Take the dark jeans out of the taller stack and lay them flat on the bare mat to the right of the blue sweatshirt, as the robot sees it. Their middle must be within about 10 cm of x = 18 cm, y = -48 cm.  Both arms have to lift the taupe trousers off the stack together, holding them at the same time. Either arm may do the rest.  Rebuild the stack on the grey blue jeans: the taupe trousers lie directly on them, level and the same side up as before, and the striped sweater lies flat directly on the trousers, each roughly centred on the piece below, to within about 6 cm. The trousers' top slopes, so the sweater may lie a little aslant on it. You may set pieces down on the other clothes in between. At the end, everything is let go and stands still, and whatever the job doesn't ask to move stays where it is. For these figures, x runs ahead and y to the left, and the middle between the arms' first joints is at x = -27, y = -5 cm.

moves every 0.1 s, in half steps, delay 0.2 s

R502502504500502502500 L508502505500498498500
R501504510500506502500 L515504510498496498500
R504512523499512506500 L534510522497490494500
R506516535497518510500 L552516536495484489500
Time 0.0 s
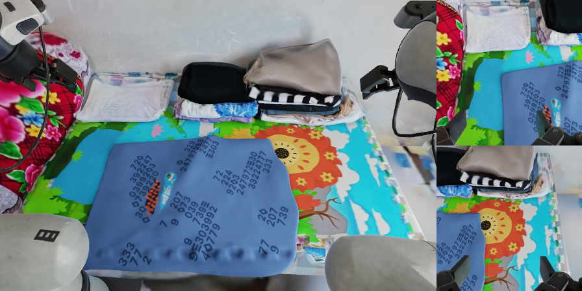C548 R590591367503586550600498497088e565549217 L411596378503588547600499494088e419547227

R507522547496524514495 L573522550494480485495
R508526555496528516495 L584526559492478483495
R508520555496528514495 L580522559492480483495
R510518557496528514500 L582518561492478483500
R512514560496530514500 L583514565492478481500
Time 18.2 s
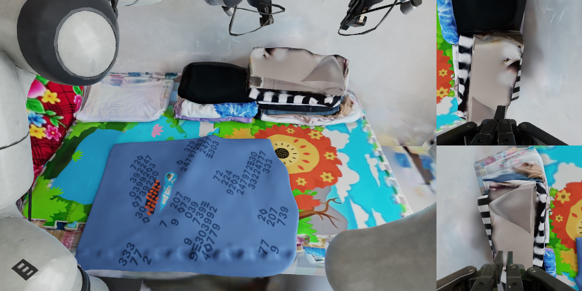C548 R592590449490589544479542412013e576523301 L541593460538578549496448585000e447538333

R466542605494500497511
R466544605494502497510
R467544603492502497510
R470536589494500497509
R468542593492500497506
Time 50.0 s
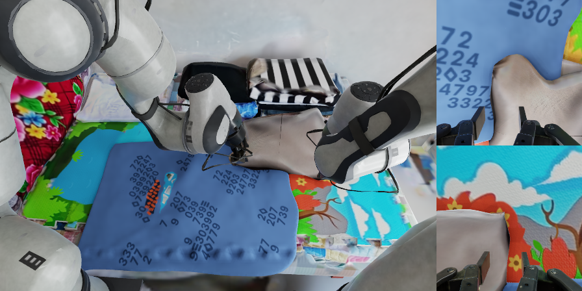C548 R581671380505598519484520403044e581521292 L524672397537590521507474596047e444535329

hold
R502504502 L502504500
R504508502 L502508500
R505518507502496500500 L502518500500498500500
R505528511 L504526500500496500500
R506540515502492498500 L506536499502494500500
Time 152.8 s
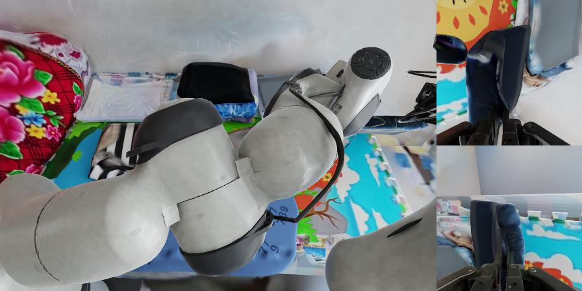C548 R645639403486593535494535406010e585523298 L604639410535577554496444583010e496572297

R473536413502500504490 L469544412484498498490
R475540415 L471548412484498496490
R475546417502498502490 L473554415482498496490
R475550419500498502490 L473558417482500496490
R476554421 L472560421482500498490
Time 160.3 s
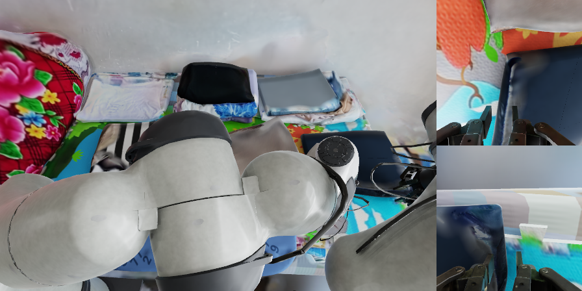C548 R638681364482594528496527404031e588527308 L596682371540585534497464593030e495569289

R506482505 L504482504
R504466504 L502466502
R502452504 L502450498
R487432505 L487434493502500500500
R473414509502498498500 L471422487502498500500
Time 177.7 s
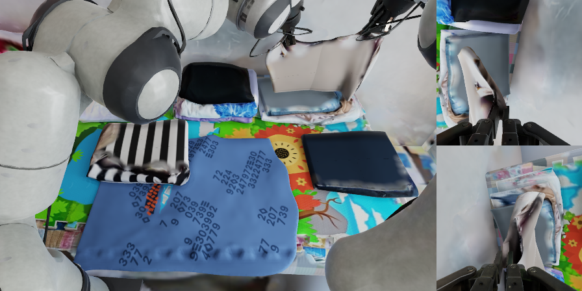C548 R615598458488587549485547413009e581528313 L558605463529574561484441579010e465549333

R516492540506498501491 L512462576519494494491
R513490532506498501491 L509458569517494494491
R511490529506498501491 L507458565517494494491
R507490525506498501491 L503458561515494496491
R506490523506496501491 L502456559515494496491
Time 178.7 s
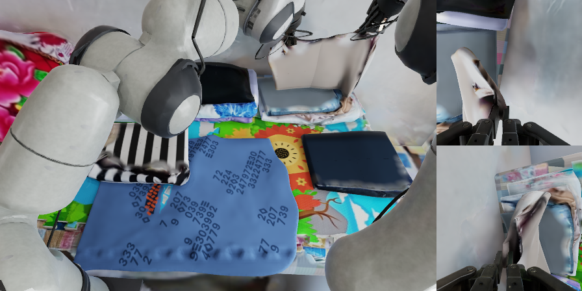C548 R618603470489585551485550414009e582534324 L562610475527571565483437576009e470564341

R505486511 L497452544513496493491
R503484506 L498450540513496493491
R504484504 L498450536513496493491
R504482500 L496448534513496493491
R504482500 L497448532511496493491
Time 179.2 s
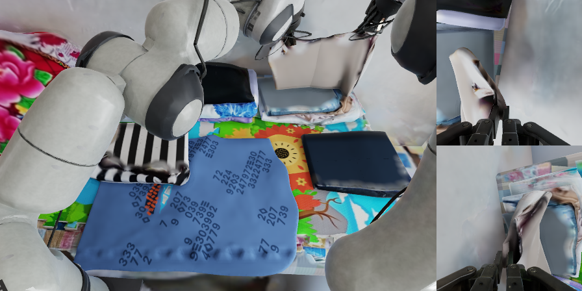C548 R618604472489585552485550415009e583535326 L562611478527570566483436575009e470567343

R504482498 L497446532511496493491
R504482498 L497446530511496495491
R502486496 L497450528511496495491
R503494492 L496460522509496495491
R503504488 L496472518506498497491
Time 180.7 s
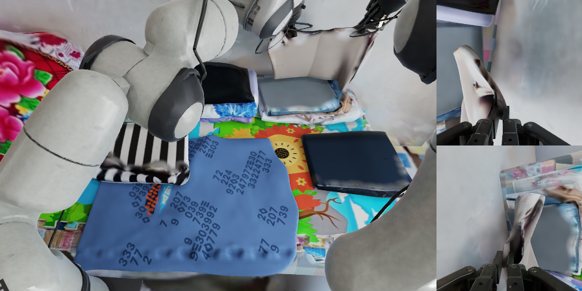C548 R618601473487584553486551415011e583536326 L562605481528566569480433572010e470569344

R505498494 L496500502
R504498496 L496500502
R504498496 L496502500
R504498496 L496502500
R504498496 L496502500
R504498496 L496502500
R504498496 L496502500
R506498497 L496502500
R506498497
R506498497
R506496497
R506500497 L498504500
R506502497 L498508498
R506510497 L498516498
R508516497 L498522498
R508524497 L498530498
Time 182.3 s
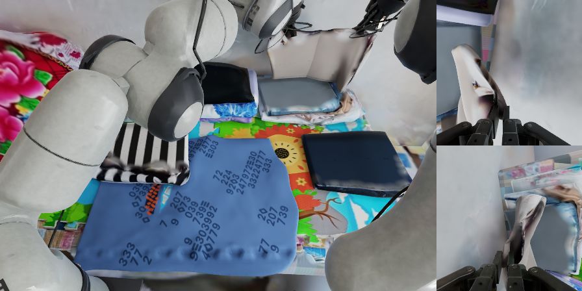C548 R618602472487584552486551415011e583535325 L562605482528566570480433571010e470569344

R510530497 L500534496
R513534495 L501540490
R513538491 L500542482
R512536481502504496490 L499540472496500500490
R511532473500504498490 L496536461494500501490
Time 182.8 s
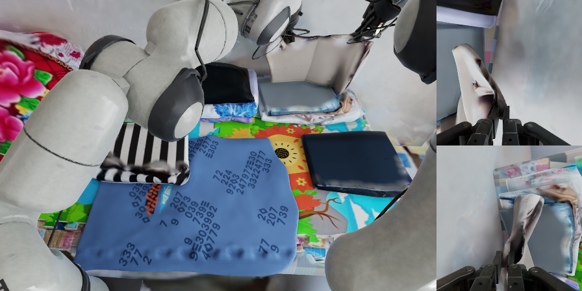C548 R617608471486585551487549414012e583535325 L562610482528566570480433571010e470569344

R506524460500502498490 L494528447492502503490
R504520448498502500490 L489524434489502505490
R501522436496500500490 L487528420485504506490
R500526430496500500490 L484534410483504506490
R500532428494500499490 L484540406483504508490
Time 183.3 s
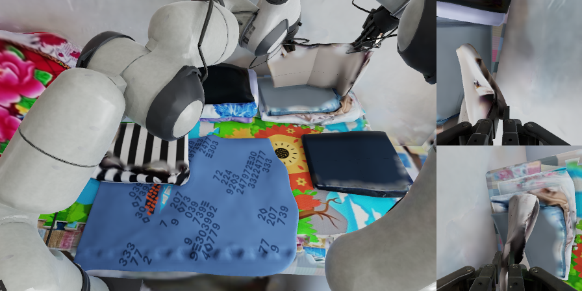C548 R618613466487586549487548413013e583534323 L563616478531566569479434572010e470566342

R502536428 L485546402483506506490
R504544430494502497490 L489552400483506506490
R503550432494502497490 L491556400481506506490
R505556434494502497490 L491560400481508506490
R507560438494504497490 L492562403481508504490
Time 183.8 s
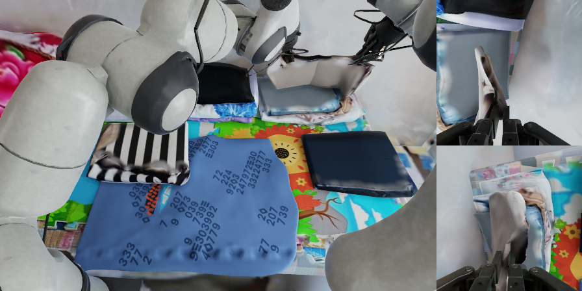C548 R616619453485588545488543411013e582530316 L561622467531571564481439577010e469557337

R508562441496504498490 L494564403483508504490
R508562445496504498490 L494564405483508504490
R508560449496504498490 L496566407483508504490
R507556451 L496566409483508504490
R507554454498504498490 L494566411483508504490
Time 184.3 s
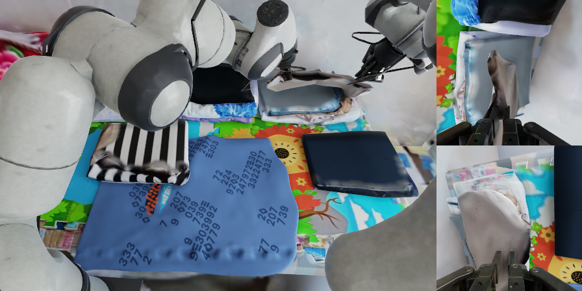C548 R616631440484591539489538408013e582527312 L560633455531575558483445582011e468553334

R507550458 L494568411483506504490
R511542471502508498500 L494576405481508506490
R512532483504510496500 L497584397479510506490
R513530495506510497500 L499588397479510506490
R515530506506512497500 L499588401477510506491
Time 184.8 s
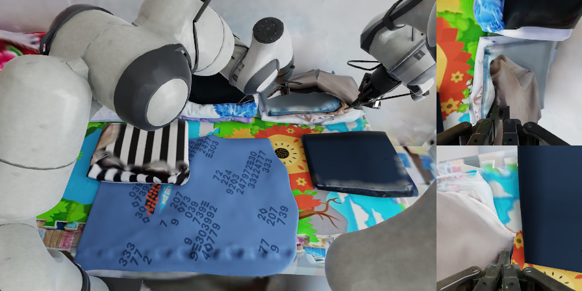C548 R614646426483593531493530405000e582527311 L559643448532578554484448584010e467552333

R516532520506512497500 L497592413477510506491
R519536532506512497500 L500592426479510506491
R522538553506512497500 L502592446481510506491
R525540569506512497500 L506592460483510506491
R527538587508512497500 L510588479483512506491
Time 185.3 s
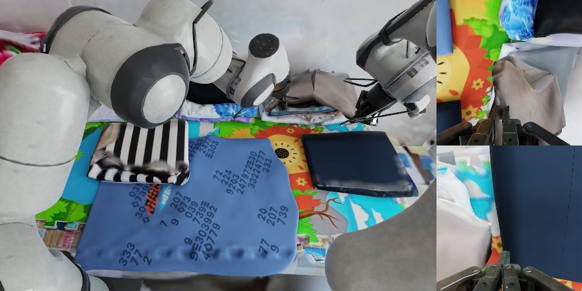C548 R613656418482594527494527404000e582527312 L558653441533581548485454588009e467552334

R529532606508512497500 L517582494485512504491
R531524620511514495500 L523572509487510505491
R532518630511514495500 L528566517487510505491
R532514634510514497500 L534560520487510505491
R529510636510514497500 L538556520488512503491
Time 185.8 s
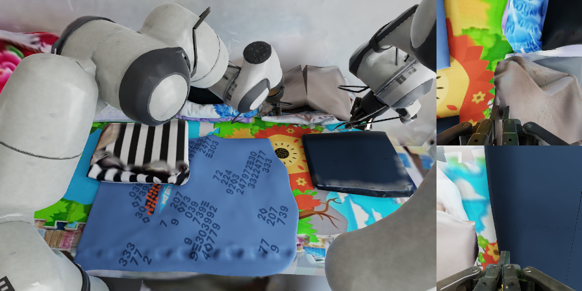C548 R613664422482595525495525403000e583531319 L555662446533583546486456589009e466558340

R527508636510516499500 L540554520488512503491
R526508634508516499500 L538554520488512503491e521574526
R522506629508516501500 L538554520490512503491e523576525
R521506623508516501500 L538554516489512505491
R518502609508516501500 L536550506489512505491
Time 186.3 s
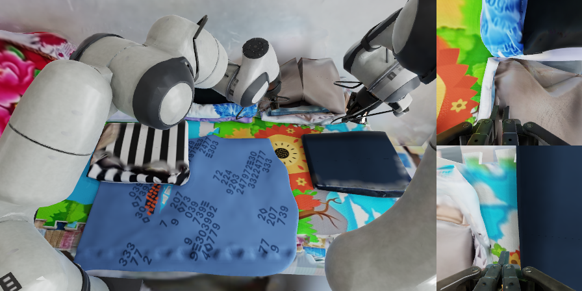C548 R615668434483595527496526404000e585538328 L556665457533583545486457589009e467567346

R517500600506516499500 L532548499489512505491
R516498594506516499500 L531546495489512505491
R515496588506514499500 L531546491489512505491
R513494582506514499500 L530544483490512503491
R513494580506514499500 L530544481490512503491
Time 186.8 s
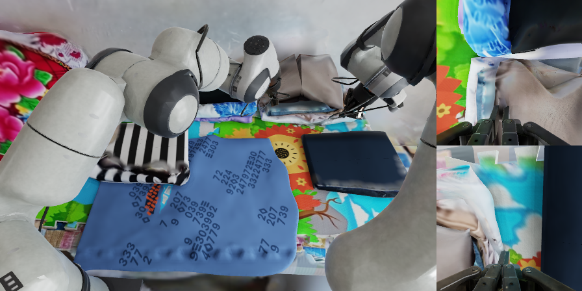C548 R616670442483595527495527404000e586543334 L557668464532583545486457589009e468575349

R514496578506514499500 L530544479490512503491
R514496578506514499500 L529544477488512503491
R512496576504514498500 L529544475487514505491
R512496574504514498500 L529544473487514505491
R513494570504514498500 L530544469488512503491
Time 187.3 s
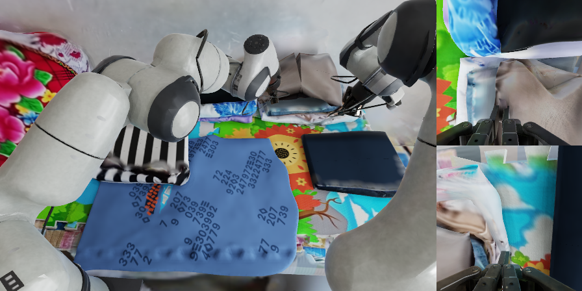C548 R616671446483595528494527404000e586545336 L557668468532583546485456589009e468579351

R513492566506514497500 L528544465488512503491
R513492562506514497500 L528544461488512503491
R514490560506514497500 L529544457488512503491
R514490560506514497500 L527542457488512503491
R514490560506514497500 L527542457488512503491
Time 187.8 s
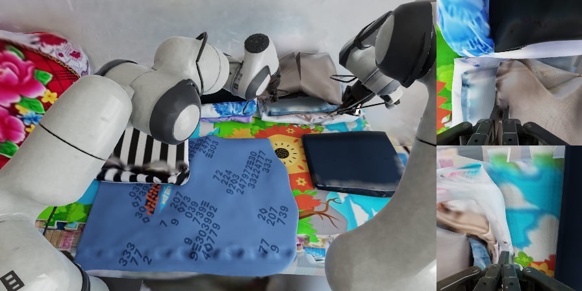C548 R616671447482594528494527404000e586546337 L557668470532583546486456589009e468582351

R514490556506512497500 L527538459488512503491
R513488550506510497500 L524528468492510501491
R510486539504508496500 L520512478496508502491
R507484525504504498500 L516510482496506502491
R503486510 L514508483
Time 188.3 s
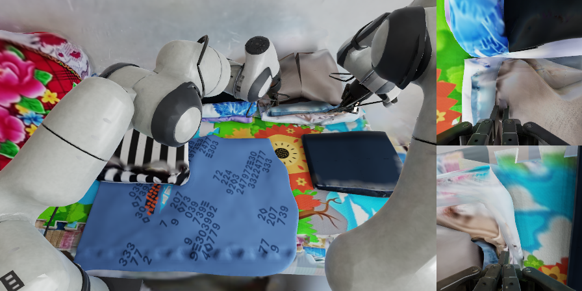C548 R617672452484594529490528405000e586549339 L559672467533585542489460591009e469583351

R502490500 L511508487
R501496494 L507508491
R499498492 L503508494
R499498492 L500506498
R499498492 L500506498
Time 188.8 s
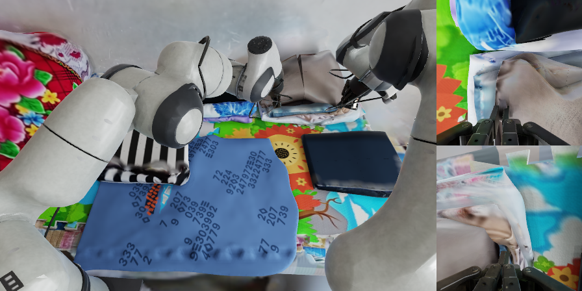C548 R618671456485594531489530405000e586550340 L560673465533586540491461592009e469584351

R499498492 L500504498
R499498492 L500504498
R499498492 L498504498
R499498492 L496502502
R499498492 L491500505
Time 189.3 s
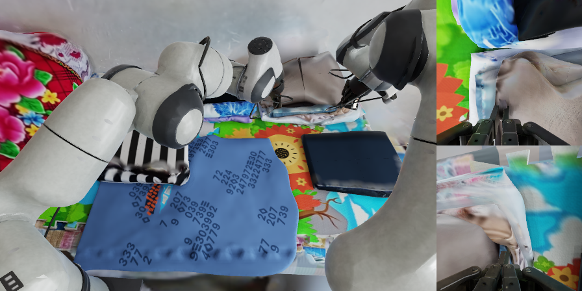C548 R618671456485594531489530405000e586550340 L561673464534586539492461592009e470584351

R499496494 L489500507
R498496496 L489500507
R498494496 L489500507
R498494498 L489500507
R498496498 L489500507
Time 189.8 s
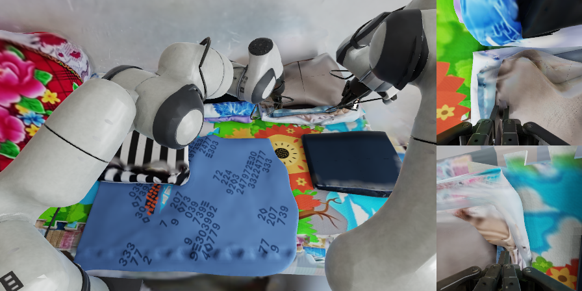C548 R618671455485594531489529405000e586550340 L562674463534586539492461592009e470584351

L489500507
L489500507
L491500507
L491500507
L491500505
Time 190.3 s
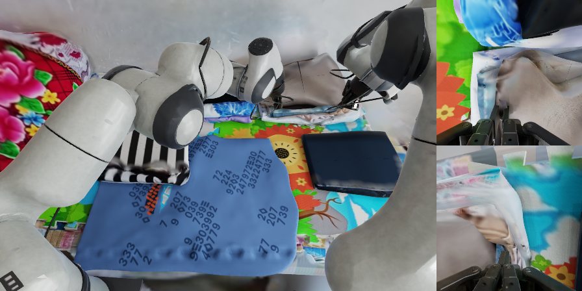C548 R618670454485594531489529405000e586549339 L562674464534586539492461592009e470584351

L494500503
L496500502
hold
hold
hold
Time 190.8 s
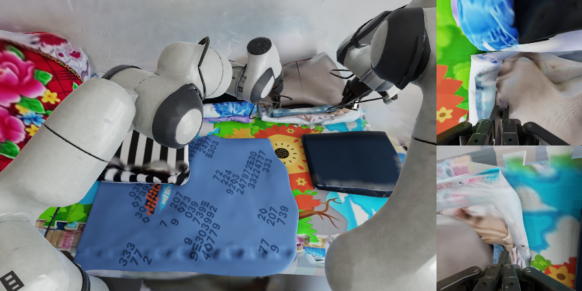C548 R618670454485594531489529405000e586549339 L561674464533586539492461592009e469584351

hold
R500502502500500500530 L500498498502500500521
R500502502500500500530 L500498498502500500521
R500502502500500500528 L500498498502500500521
R500502502500500500516 L502496498502500500511
L506492499
L506492499
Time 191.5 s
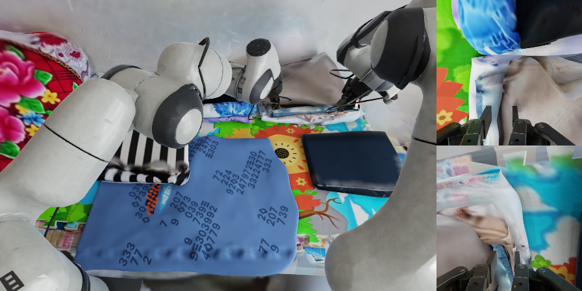C548 R618670454485594531489529405028e586549339 L560675464533586539491461592030e469584351

L506492499
L506492499
L506492499
L504492498
L504492498
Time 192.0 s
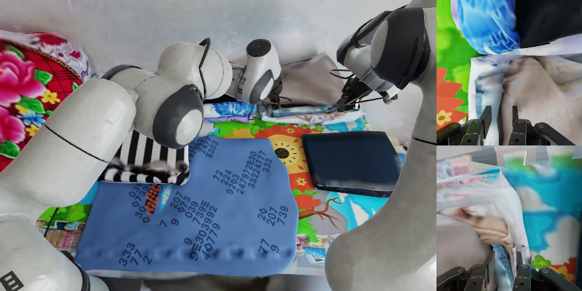C548 R618670454485594531489529405030e586549339 L560675465533586540491461592030e469584351

L502492498
R500494502 L500486498
R500488500 L500480498
R498472496 L499466494
R499456492 L497454490
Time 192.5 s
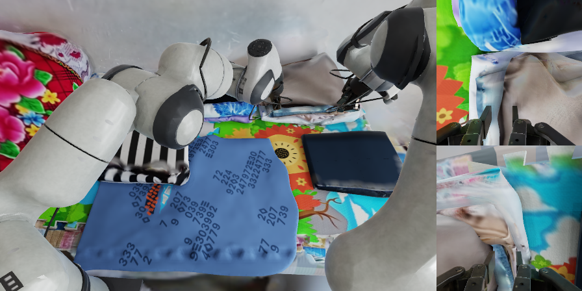C548 R618670454485594531489529405030e586549339 L561674464533585540491461591030e470583351

R492436483 L484442480
R485422474 L471434473
R468418458 L448432462
R456422445494500499500 L428432456
R443438435492502499500 L409444452496500502505
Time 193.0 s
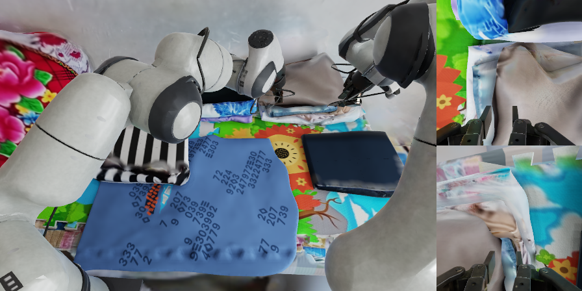C548 R617663456485593533490532406030e585546337 L561665464534584541491459591030e468577349

R437452431490502499500 L395456448496500502505
R443468433490502499500 L401470449496502502505
R446478438492504497507 L403480445496504502500
R448482440492504497507 L408484442496506500500
R448484442492504495507 L408484442496508500500
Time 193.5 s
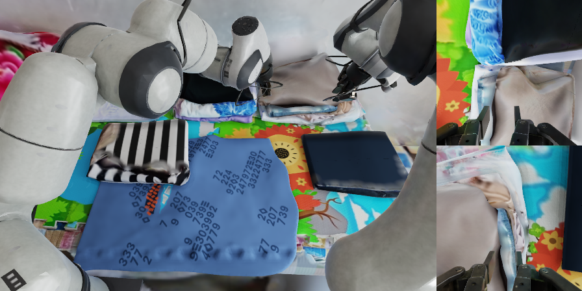C548 R606654450483593532491531405031e581538329 L546655460532585542488459591035e461560345

R463486454494504495500 L433486450496508498500
R461484455496504496500 L433484452496508498506
R459482455496504496500 L431482452498506498506
R451482450496504496500 L421480449498506498505
R462482458496504496500 L440482457498506498500
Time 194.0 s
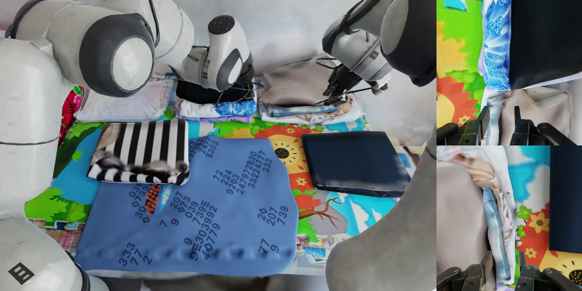C548 R596653444482594530491529405037e578534324 L531653455531585541488460591038e452549342

R458480457497504494506 L435480455498506498500
R454480457497504494506 L431478454498506496500
R447480454496504496505 L421476453498506496500
R458482461 L438480461500506498500
R456482459 L434480461500506498506
